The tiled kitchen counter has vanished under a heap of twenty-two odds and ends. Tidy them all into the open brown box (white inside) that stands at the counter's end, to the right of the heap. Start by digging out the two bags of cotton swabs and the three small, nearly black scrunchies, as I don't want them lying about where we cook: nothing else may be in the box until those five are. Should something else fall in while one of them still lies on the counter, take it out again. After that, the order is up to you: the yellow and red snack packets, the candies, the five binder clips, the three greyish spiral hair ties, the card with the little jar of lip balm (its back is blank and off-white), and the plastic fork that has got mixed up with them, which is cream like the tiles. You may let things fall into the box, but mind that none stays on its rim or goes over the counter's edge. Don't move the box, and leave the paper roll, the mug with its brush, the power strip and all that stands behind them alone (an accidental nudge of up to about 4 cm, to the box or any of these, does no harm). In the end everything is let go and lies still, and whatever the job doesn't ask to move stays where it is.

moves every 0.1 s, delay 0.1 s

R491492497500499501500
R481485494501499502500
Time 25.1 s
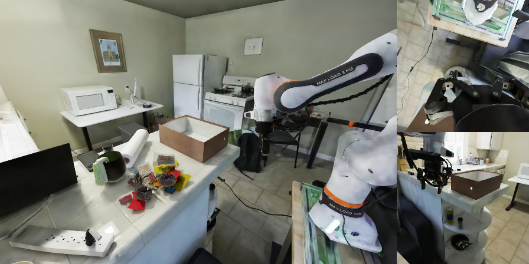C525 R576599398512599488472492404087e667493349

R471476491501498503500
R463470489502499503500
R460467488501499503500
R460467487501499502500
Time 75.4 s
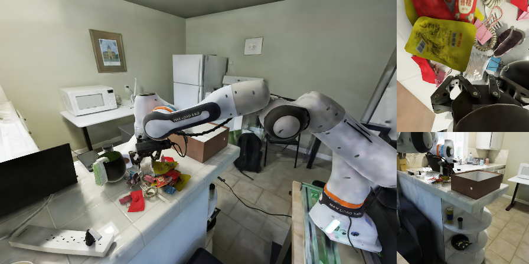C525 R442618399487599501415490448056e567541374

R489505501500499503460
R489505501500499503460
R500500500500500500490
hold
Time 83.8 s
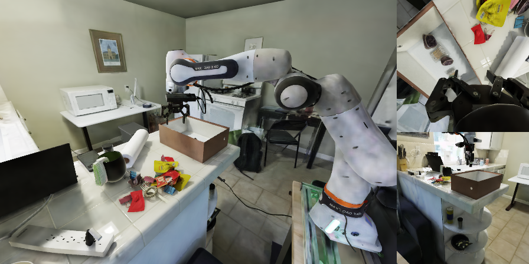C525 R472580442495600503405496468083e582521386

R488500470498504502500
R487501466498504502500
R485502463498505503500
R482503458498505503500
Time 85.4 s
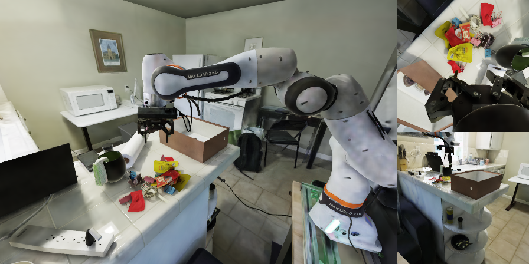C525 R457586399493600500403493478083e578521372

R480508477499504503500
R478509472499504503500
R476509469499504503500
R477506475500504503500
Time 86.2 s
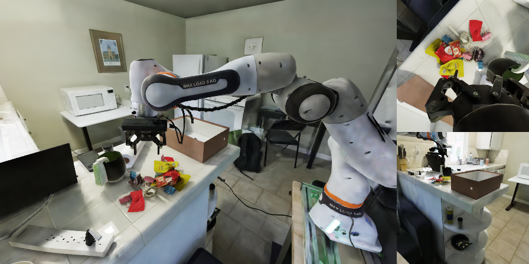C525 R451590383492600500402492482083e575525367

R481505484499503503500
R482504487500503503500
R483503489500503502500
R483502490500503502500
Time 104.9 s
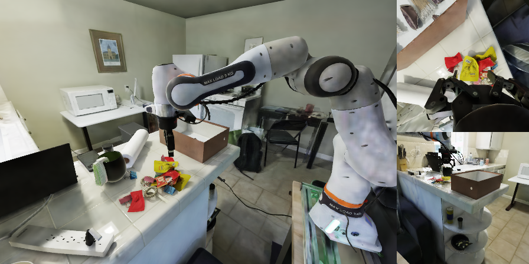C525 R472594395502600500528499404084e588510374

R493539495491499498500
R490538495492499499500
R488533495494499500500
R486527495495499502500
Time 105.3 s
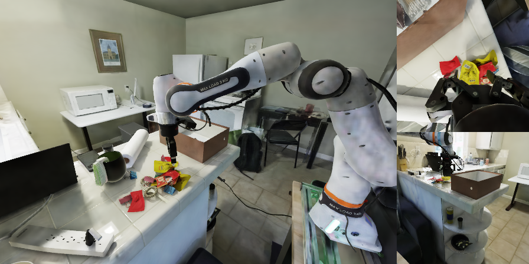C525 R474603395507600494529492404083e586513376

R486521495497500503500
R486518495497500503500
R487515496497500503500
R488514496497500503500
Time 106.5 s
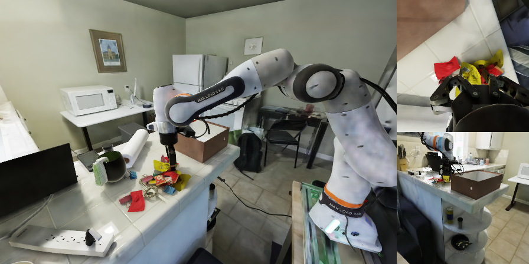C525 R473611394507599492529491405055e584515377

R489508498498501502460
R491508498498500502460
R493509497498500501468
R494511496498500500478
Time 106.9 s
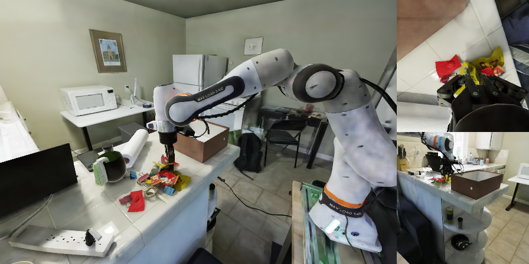C525 R472611394505600492529491405017e584515377

R495511495498500500488
R495511495498500500491
R495510495498500500491
R496509496498500500491
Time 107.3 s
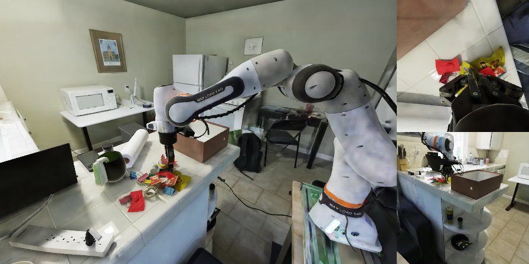C525 R472611394504600492529491405010e584516378

R496501496
R495494497
R495480497
R496467498
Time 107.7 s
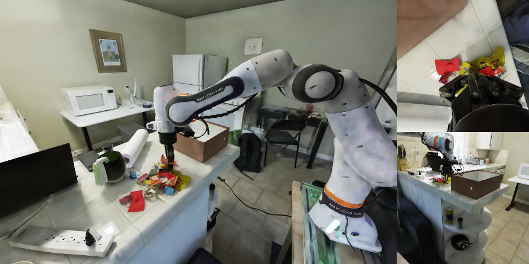C525 R471611394504600491529491405009e584515378

R498450502502500500492
R500437505504500500493
R504430510506500501493
R508428514509500501493
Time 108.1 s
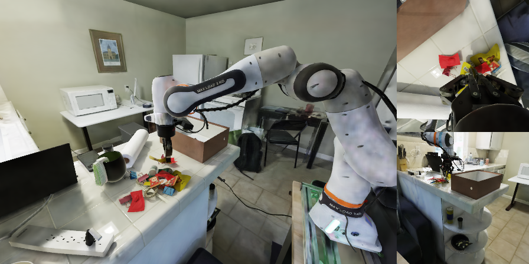C525 R469601394502600492529492405008e585514377

R510439515509500500493
R511450515508501499493
R509468511506501498493
R507481509504501498493
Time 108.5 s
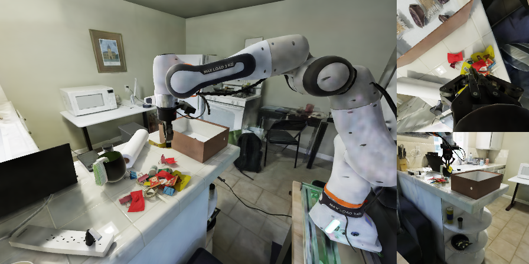C525 R470585397499600497530497405008e589510376

R506489506504501498493
R505491506503501497493
R505491505503501497493
R505491505503501498493
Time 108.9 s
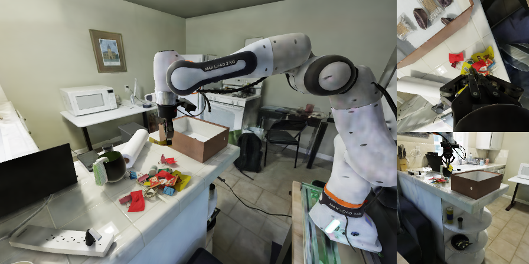C525 R471583398500600498530498405007e590510376

R503492504503501499493
R502494502
R502496500
R501497500
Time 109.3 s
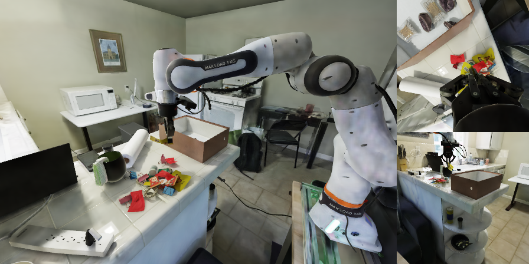C525 R472582399501600500530500405007e589510375

hold
hold
hold
hold
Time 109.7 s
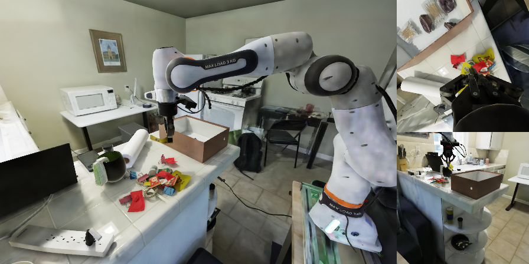C525 R472581399501600501529500404007e590509375

hold
R504491506500502500493
R507481513500505500493
R512466524500509500493
R514455531499511500493
R515456534499512500493
R514462534498512501493
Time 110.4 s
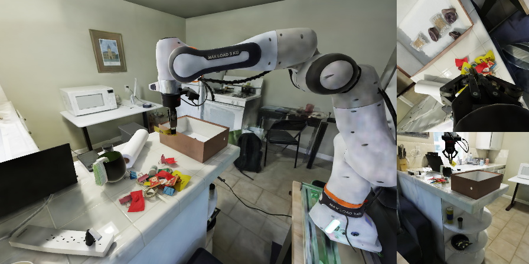C525 R476571406502600502521502402007e591508376

R513475533498512501493
R513485533497512501493
R513494534497512501493
R514499536496512501493
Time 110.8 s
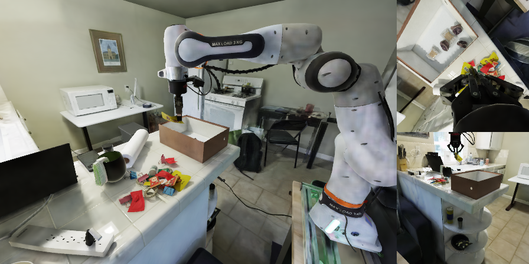C525 R481562418502600504508503400007e594507378

R515502536496512501493
R516504536496512501493
R516506536497512501493
R516507535497512502493
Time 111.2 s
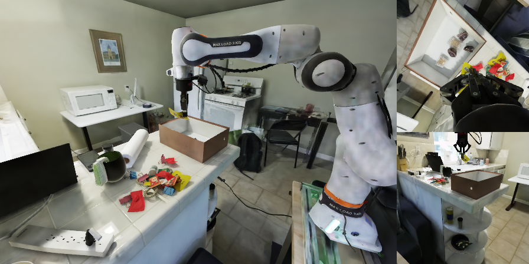C525 R487562431503600503496503400007e595507381

R516511534497512502493
R515514534496511502493
R514517534497511502493
R513519534497510503493
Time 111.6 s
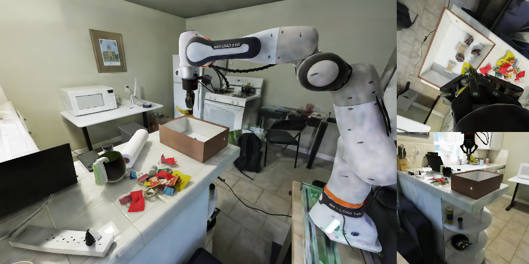C525 R494563443504600502483503401007e597507384

R509520531498508503540
R505520527498507504540
R499514517498504504540
R494510508498503504540
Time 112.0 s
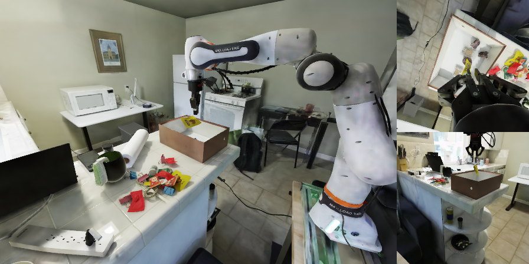C525 R500566453505600501475503403023e598507387

R491506502498501504535
R490505500498500504526
R487507491499502504518
R485510481499503504508
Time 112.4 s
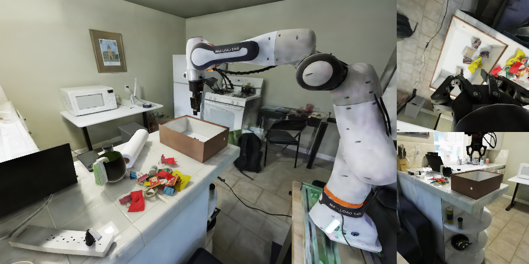C525 R501567454505600501473502404059e598507387

R482514469499505504500
R481517459499506503500
R483517453499508503500
R485516452499508503500
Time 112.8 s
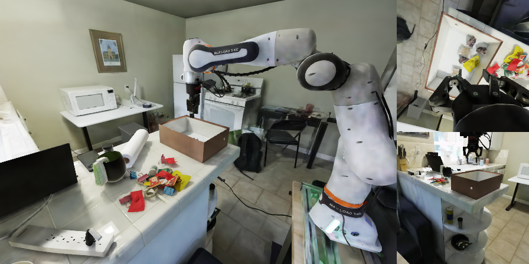C525 R496569446504600501468502405064e598506385

R487516453499509503500
R489516454499510503500
R489516454499510503500
R489517454499510504500
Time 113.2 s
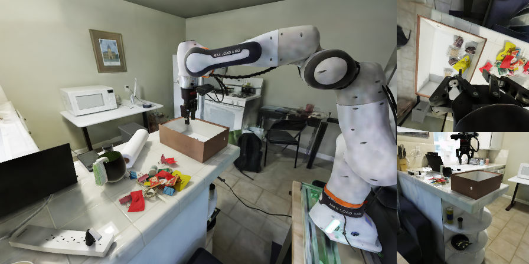C525 R492573433505600500459502409064e598505381

R489517454500510504500
R489518454500511503500
R490518454500511503500
R489518455500511503500
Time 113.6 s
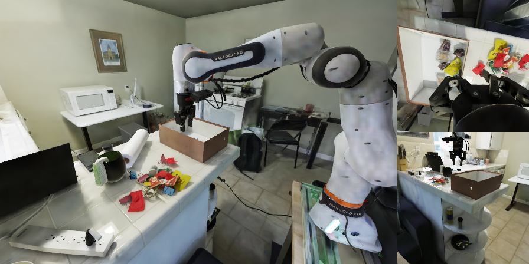C525 R488577419504600500450502414064e598503377

R489519456500511503500
R490519457500511503500
R490520458500510503500
R490520458500510502500
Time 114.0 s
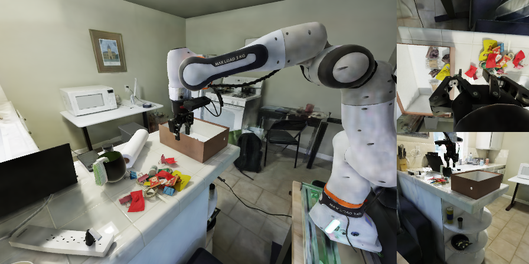C525 R485581406503600499440502420064e598503373

R489520458500510502500
R489520459500509502500
R490517471500507503500
R490517476500505503500
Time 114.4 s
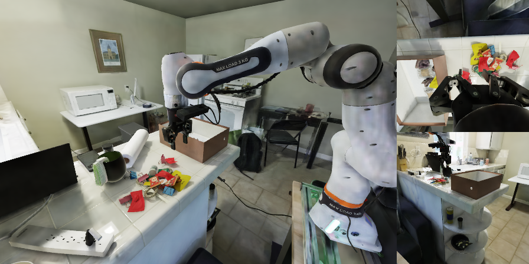C525 R482585393504600499432502426064e597503370

R490517480500505503500
R490516481500504502500
R490516481500504502500
R491514487500502502500
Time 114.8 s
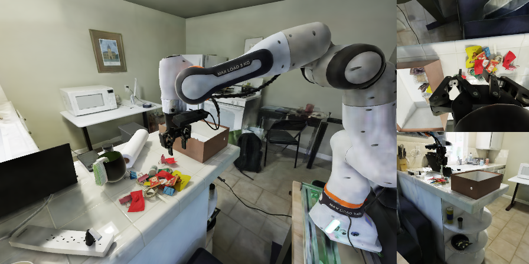C525 R481588387503600499429501430064e597503368

R491513489
R491513491500502502500
R491512491
R491513490
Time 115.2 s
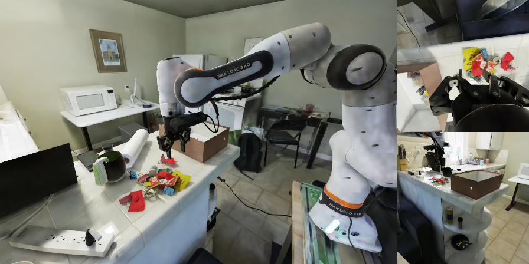C525 R481589383503600499427502432064e596503367

R490513489
R490513489500501502500
R491512491
R492510494
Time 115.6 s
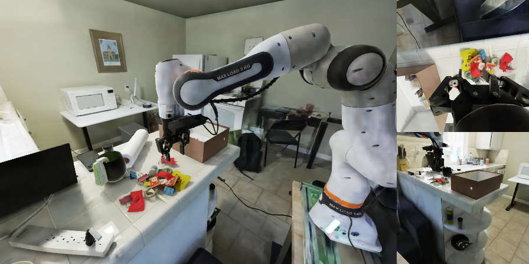C525 R480590381503600499426502432064e595504367

R492509497
R492508498
R492508499
R492508499
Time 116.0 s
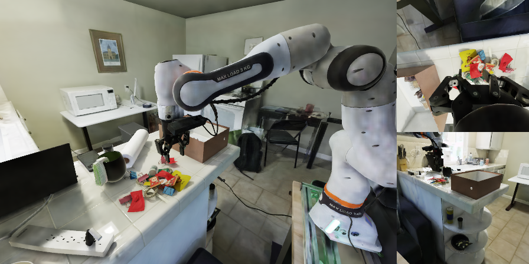C525 R480591380503600499426502433064e595504367

R494508499
R497506499
R499503500
hold
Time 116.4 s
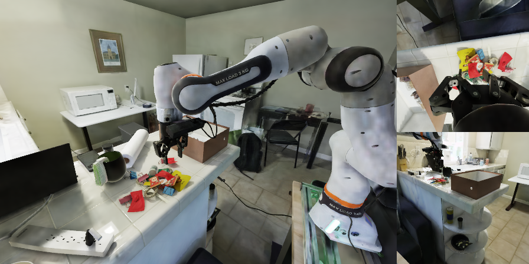C525 R478593379502600499426501433064e594505367

R501499501
R501499501
hold
hold
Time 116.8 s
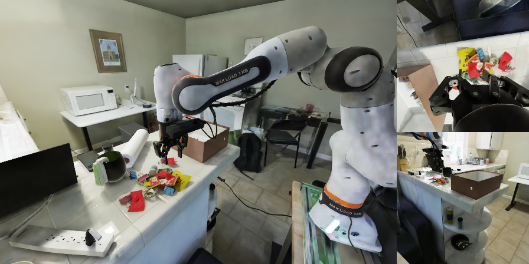C525 R478593380502600499426500433064e594505367

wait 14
R494508502500497500495
R487516503500494500495
R481527504500490500500
R476537505500487500500
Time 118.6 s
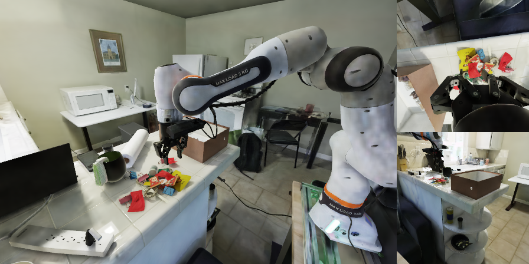C525 R477594380502600499428501431058e594505367

R478532505500490500500
R479531504500492500500
R481527503499494501500
R482525503499495501500
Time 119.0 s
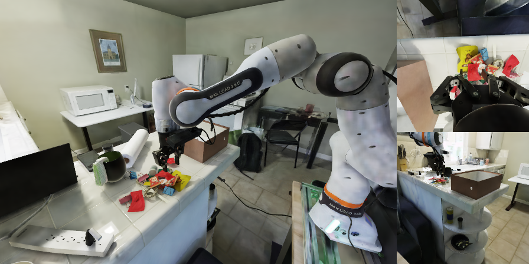C525 R475602381502600500433501426058e590508368

R484523502499497501500
R487521502
R488518501
R490516501
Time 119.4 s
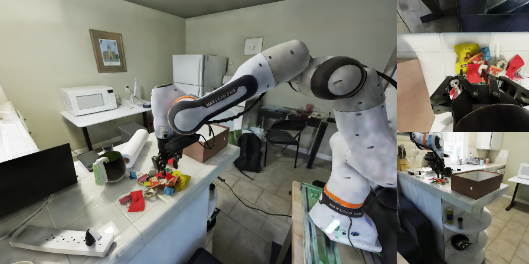C525 R473609381501600500435501424058e588510368

R491512501
R491512501
R492513501
R492513501
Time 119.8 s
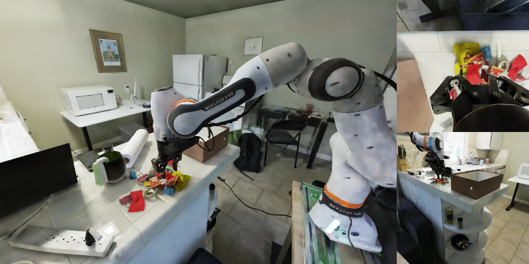C525 R473611381501600500435500424058e587511368

R493513501500498500460
R493511501500498500460
R493509501500498500460
R493508501500498500460
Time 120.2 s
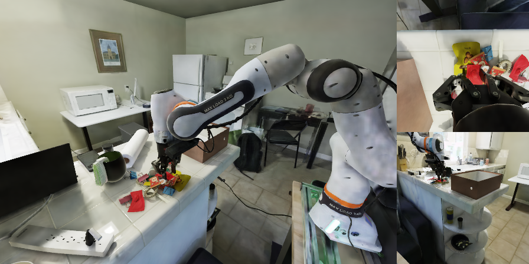C525 R472613381501600500435501424041e586512369

R494507502500498500465
R495508501499498500469
R497512499499498499478
R497511499499499499479
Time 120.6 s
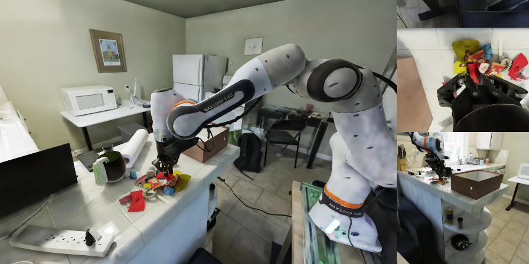C525 R471612382500600500436500423021e586512369

R497511499499499499479
R497511499
R497511499
R497511499
R498502499
R498493499
R498476499
R498459499
R499438499
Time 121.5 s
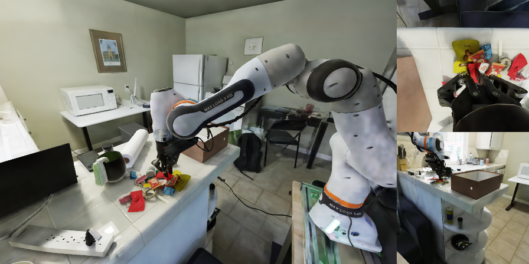C525 R471612382500600500436500423020e586512369

R500423500499501498490
R502416501499503499490
R502415501499505499490
R508426509499506499490
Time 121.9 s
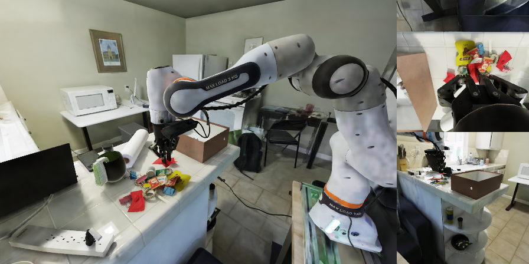C525 R470592382500600501436500423020e589509368

R513437517499507499490
R519455528498508498490
R523468535498508498490
R526476538498508499490
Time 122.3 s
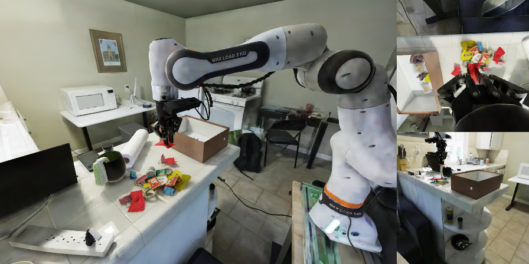C525 R474575388500600501432501426020e592506369

R527480537498508499490
R523485522497505499490
R526486521497504499490
R528485523497504499490
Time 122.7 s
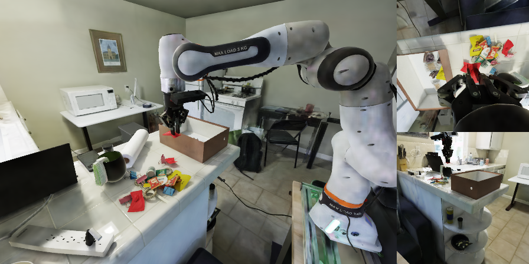C525 R479571400500600502427501432020e596504372

R524487516497503499490
R527487521497504499490
R529487524497504499490
R524489517497503499490
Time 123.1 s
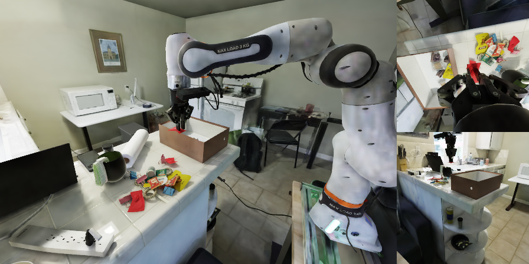C525 R484570408501600502424502435019e599502373

R526490521497503499483
R528491524497504500491
R531493530497505500500
R500500500500500500500
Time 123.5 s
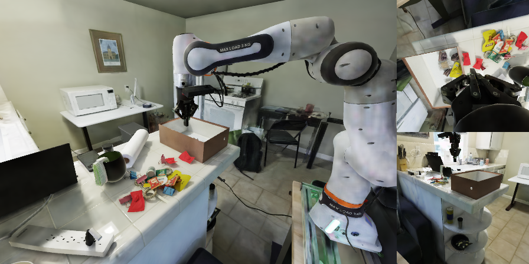C525 R490569417501600502422502438001e601501374

R500500500500500500500
R495500492
R497499497
R498497500
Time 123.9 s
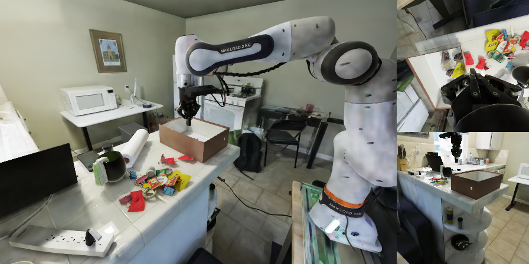C525 R491570418502600502422503438001e602500375

R497496501
R497496501
R497496501
R497496501
R497496500
R498496500
R498497499
R498498499
